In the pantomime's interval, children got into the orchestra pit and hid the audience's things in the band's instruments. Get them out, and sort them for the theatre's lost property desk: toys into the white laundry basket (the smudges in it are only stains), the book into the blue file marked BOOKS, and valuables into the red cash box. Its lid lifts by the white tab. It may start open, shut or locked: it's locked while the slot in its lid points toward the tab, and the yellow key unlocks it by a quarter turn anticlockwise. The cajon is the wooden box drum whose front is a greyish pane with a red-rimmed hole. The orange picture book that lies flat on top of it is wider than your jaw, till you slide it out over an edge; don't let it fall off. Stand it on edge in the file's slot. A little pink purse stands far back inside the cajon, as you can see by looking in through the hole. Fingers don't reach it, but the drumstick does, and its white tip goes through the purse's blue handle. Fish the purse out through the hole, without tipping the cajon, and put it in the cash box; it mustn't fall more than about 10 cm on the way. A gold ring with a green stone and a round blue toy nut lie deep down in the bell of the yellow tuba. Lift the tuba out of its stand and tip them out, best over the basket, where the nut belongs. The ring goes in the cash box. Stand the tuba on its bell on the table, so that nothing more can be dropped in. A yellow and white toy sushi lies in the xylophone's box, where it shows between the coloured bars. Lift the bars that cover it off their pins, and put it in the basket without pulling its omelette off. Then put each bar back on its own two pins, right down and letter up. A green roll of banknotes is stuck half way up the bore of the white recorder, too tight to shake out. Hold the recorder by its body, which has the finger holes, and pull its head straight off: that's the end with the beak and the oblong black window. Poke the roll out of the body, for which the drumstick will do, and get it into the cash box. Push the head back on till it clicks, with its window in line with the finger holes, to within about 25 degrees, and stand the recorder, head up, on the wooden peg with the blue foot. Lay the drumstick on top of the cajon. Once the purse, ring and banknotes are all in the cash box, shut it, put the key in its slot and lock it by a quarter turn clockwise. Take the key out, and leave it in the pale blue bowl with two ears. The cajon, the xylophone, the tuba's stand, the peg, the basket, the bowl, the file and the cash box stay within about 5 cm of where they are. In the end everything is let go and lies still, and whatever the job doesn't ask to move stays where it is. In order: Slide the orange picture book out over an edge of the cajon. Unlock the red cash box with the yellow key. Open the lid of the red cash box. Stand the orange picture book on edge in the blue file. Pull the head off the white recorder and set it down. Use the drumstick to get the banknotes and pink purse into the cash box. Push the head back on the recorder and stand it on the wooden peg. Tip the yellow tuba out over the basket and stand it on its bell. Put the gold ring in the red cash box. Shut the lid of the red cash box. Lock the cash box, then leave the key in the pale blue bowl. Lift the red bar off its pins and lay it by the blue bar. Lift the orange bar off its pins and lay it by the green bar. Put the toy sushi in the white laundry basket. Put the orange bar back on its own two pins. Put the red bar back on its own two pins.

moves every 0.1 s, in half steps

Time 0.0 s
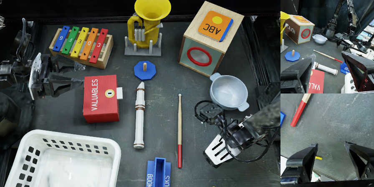C564 R551682289491600500582508557061 L460632331599506512514459410060

R501486517
R505474535
R505448566
R508430586
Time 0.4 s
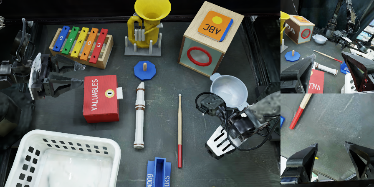C564 R552677296492600500581507558061 L460632331599506512514459410060

R509418599499504503494
R509418599499504503494
R509418599499504503494
R506418598
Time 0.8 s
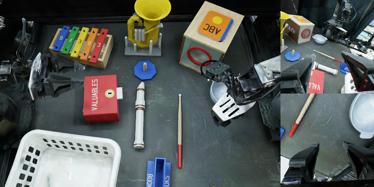C564 R555664313493600500581506558053 L460632331599506512514459410060

R504414597
R504412597
R503412600
R503412600
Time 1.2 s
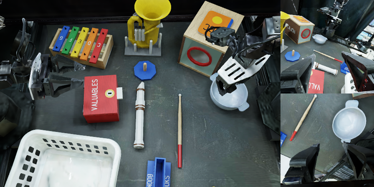C564 R557650330493600499581506558053 L460632331599506512514459410060

R498438564
R495466528
R491482504
R490486502
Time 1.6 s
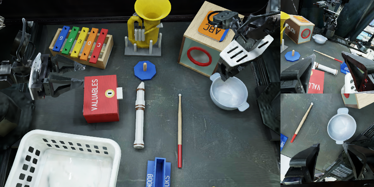C564 R558646336493600499582506556053 L460632331599506512514459410060

R490486502
R490488502
R492490501
R496494502
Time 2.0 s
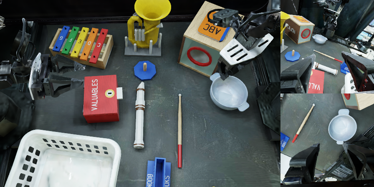C564 R557645336491600499582507557053 L460632331599506512514459410060

hold
hold
hold
R494498511499506498500
R485494546500526496500
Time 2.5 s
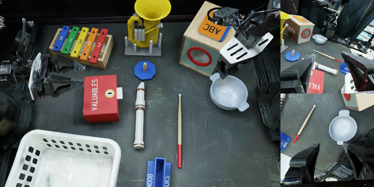C564 R556644337491600500583508555053 L460632331599506512514459410060

R478492593499554494500
R478492641498580490500
R491496681499598487500
R512502705499606487500
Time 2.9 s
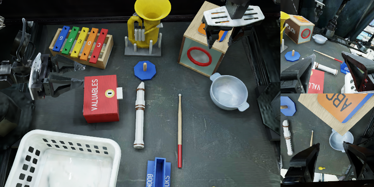C564 R552642363496600502600504509053 L460632331599506512514459410060

R537508707499604487500
R558512689498594490500
R563514651496576491500
R549510601498550495500
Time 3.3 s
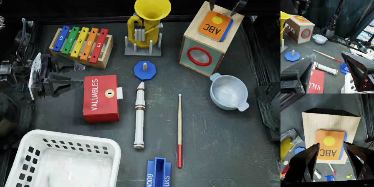C564 R560643395502600501590499456053 L460632331599506512514459410060

R526506548500526496500
R508502514501510497500
hold
hold
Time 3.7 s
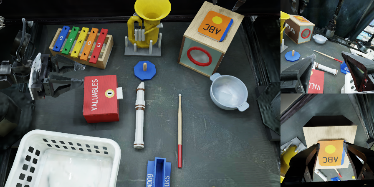C564 R562644399503600501587498450053 L460632331599506512514459410060

hold
R505504498
R506506495
R508508492
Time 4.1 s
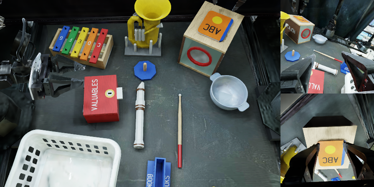C564 R562644399503600502586498449053 L460632331599506512514459410060

R507506490
R508506492
R508508494
R508510494
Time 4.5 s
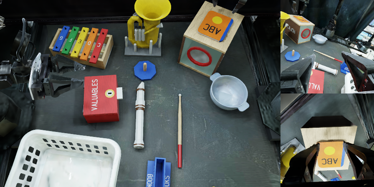C564 R562646398503600501586498449053 L460632331599506512514459410060

R506510495
R506510495503500501500
R508510494
R508508494
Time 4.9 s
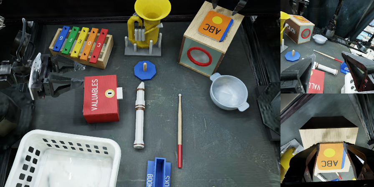C564 R563648398503600502586498450053 L460632331599506512514459410060

R508506494
R507508497
R507508497
R507510497499502498500
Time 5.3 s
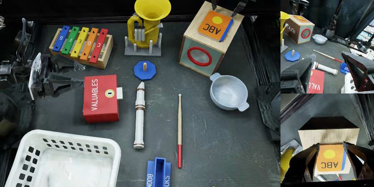C564 R563649398503600502586499450053 L460632331599506512514459410060

R509510496
R507512497
R506514495
R506514495
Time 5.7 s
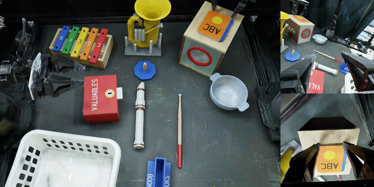C564 R563650398503600503586499449053 L460632331599506512514459410060

R508518494
R500500500500500500500
R500500500
R501502497
hold
R501506497
R502506499
R502510499
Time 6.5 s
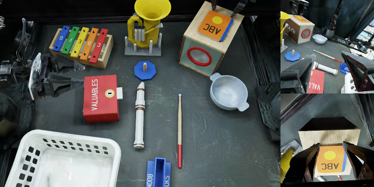C564 R563650398502600503586499449052 L460632331599506512514459410060

R502514499
R503514497
R504516494
R500500500500500500500
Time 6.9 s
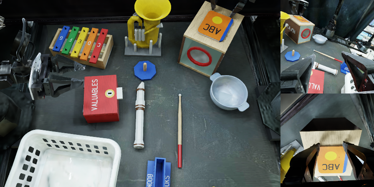C564 R562650399502600504586500450052 L460632331599506512514459410060

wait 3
R498502496
R497502493
R493506485499502498500
R490506478
R487506471
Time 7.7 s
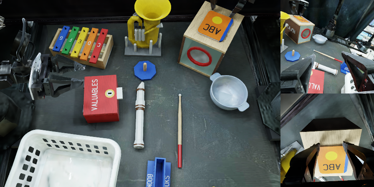C564 R562650399503600505585500447052 L460632331599506512514459410060

R484508463
R485508465
R485508467
R485508467
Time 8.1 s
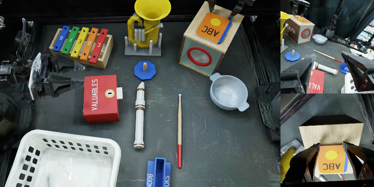C564 R560650396503600506585501447052 L460632331599506512514459410060

R485508467
R488510468495498498500
R489508470
R488510468
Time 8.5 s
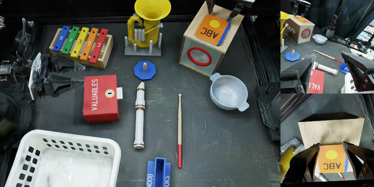C564 R559650394503600506585500447052 L460632331599506512514459410060

R486510469
R488510468
R489510470
R488510468
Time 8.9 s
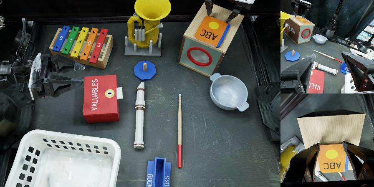C564 R558650392503600506585500447052 L460632331599506512514459410060

R491512471
R490510472496496500500
R491510471
R489512470
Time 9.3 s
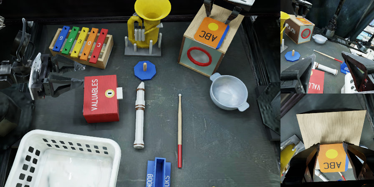C564 R557649391503600506585501447052 L460632331599506512514459410060

R489512470
R491512469
R489512470
R489512470
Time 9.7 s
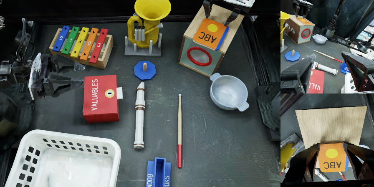C564 R556649390503600506585501447052 L460632331599506512514459410060

R492514473495496498500
R493512475
R494512476
R494512476
R495512478
R495512478
R495512478
R495512478
R495512478
R495512478
R494512476
R494510476
R492508473
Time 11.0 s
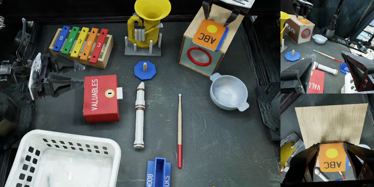C564 R555649388503600506585501448052 L460632331599506512514459410060

R492506473
R492506473
R496508476
R496506480
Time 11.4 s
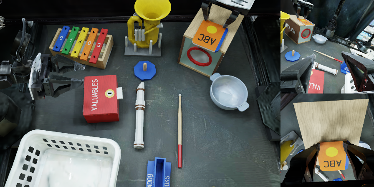C564 R555649387503600505585500448052 L460632331599506512514459410060

R498508481
R498508481
R499508483
R499506483
R499506487
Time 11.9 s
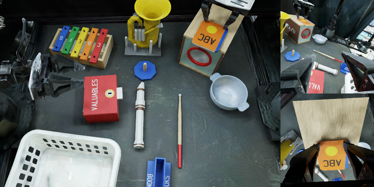C564 R554649386503600505586500448052 L460632331599506512514459410060

R499506487
R499506487
R500506489
R499506492
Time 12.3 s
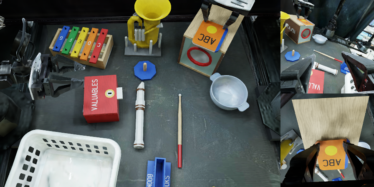C564 R554649386503600505586500449052 L460632331599506512514459410060

R499506492
R501506493
R500506496
R502508499497500497500
R505504506
R508502512
R508500514
R511498519
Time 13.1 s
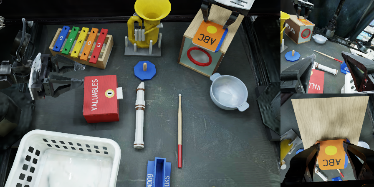C564 R554649386504600503586498449052 L460632331599506512514459410060

R512500523
R514500527
R517500528
R517500528
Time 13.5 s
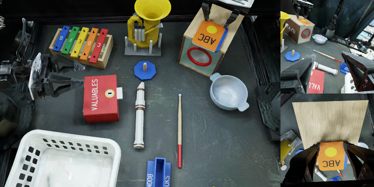C564 R555649387504600502586498450052 L460632331599506512514459410060

R516500526
R511502519
R508506514
R509508511499502498500
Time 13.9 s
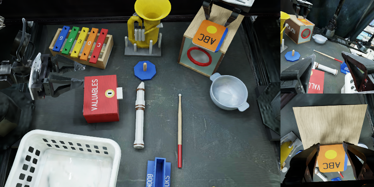C564 R556650388504600502586498449052 L460632331599506512514459410060

R511512510
R512514508
R514518507
R514518507
R510516509
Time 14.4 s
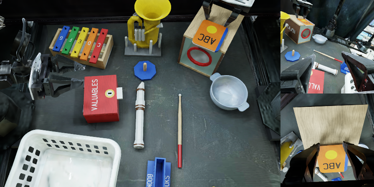C564 R556650389503600503586499449052 L460632331599506512514459410060

R508514512502502499500
R506512513
R508514512
R510514509
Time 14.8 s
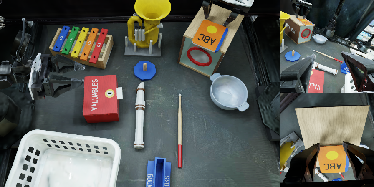C564 R555650389502600504586500449052 L460632331599506512514459410060

R510512507
R510512507
R510512509
R510512507
R510512509
R510512509
R510512507
R511512506
R509512505
R507510501
R504510500
R503508497
R501508493
R499506494
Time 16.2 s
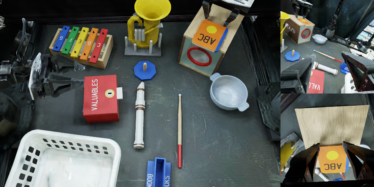C564 R555650389502600504585500448052 L460632331599506512514459410060

R498506490
R496506486
R493504485
R493504484
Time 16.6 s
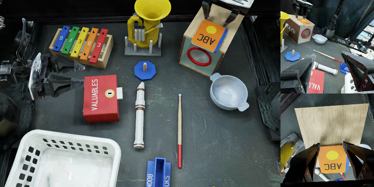C564 R555650389503600505585500447052 L460632331599506512514459410060

R494504487
R495504489
R498504490
R499504492
R499506492
R499506492
R499506492
R499506492
R499496492
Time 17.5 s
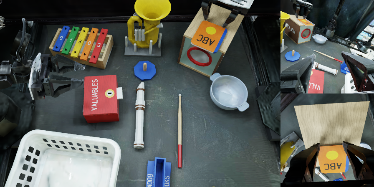C564 R555650388503600504585500447052 L460632331599506512514459410060

R499488492
R497468493
R497452499
R498460505
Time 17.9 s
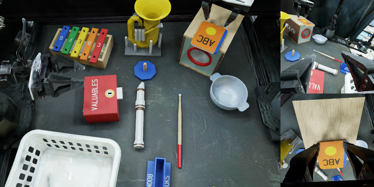C564 R555647386505600501585496448052 L460632331599506512514459410060

R501472506
R501482506504498505500
R499484507504498505500
R499486507
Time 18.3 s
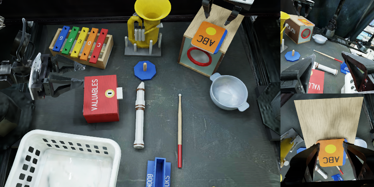C564 R554645386504600501586497448052 L460632331599506512514459410060

R501486508
R500488509
R501494506
R500498504
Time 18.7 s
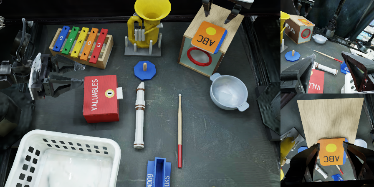C564 R554644386503600503586499449052 L460632331599506512514459410060

R502498504
hold
hold
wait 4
L518502492501504506500
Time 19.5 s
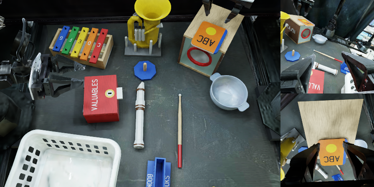C564 R554644387503600503586499449052 L460633331599507512514459410060

L537502486501508513500
L560502473502514519490
L573504463502518523490
L576504459502520523494
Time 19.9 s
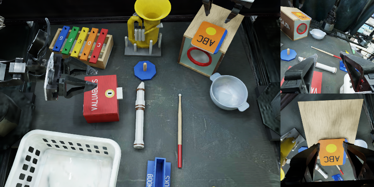C564 R554644387503600503586499449052 L468634329598517507514461409051

L576506459503518523492
L578504459505516522493
L578504454505516522500
L551496466503512512500
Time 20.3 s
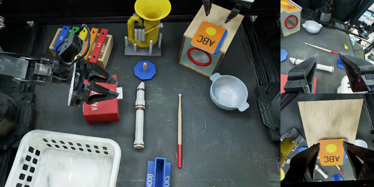C564 R554644387503600503586499449052 L482637323594533498511464407044

L551500466505510511500
L560500462506510513500
L570506451506512517500
L547496464502508510500
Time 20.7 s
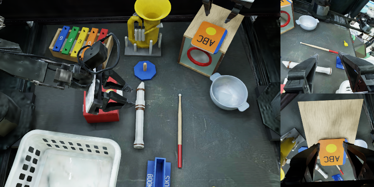C564 R554644387503600503586499449052 L492639317591542495510467406044

L546498462504508509500
L555502456505508511500
L566504447506508513500
L543498459504506509500
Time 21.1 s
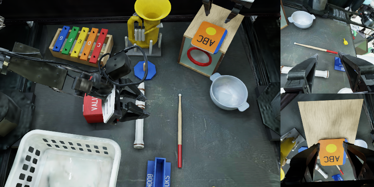C564 R554644387503600503586499449052 L501642311586550493510470405044

L543498459505504506500
L551500453507504506500
L562506442508504508500
L541496455508504503500
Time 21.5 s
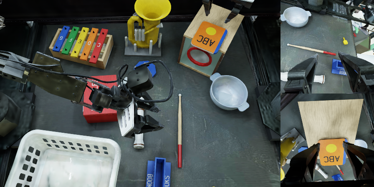C564 R554644387503600503586499449052 L509646306583556494511473404044

L541496455507504501500
L547500453508500503500
L556506440511500504500
L537496451507502501500
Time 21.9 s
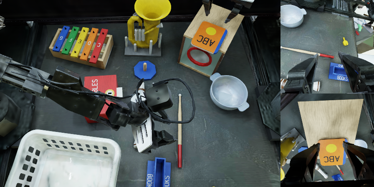C564 R554644387503600503586499449052 L518650298580560497513479403044

L535496451508502499500
L544500452508498499500
L550508440510498498500
L533494450507500497500
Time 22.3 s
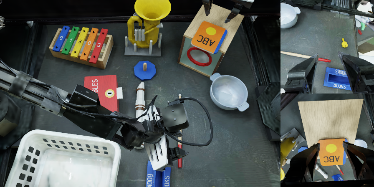C564 R554644387503600503586499449052 L525656291578563502515484402044

L533494450506500495500
L540500447508496494500
L546508436511496495500
L543510428513496494500
